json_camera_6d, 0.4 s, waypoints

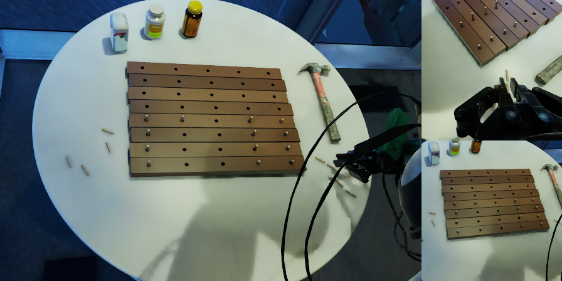R 328 51 983, -68 7 73, 48 -70 52, 17. Camera 850, 21 -48 -85
{"arm": {"position": [0.328, 0.051, 0.983], "rotation": [-0.552, -0.708, -0.441, 0.484, -0.702, 0.522], "gripper": 0.017}}

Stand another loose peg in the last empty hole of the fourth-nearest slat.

{"arm": {"position": [0.334, 0.057, 1.012], "rotation": [-0.457, -0.691, -0.560, 0.453, -0.722, 0.522], "gripper": 0.017}}
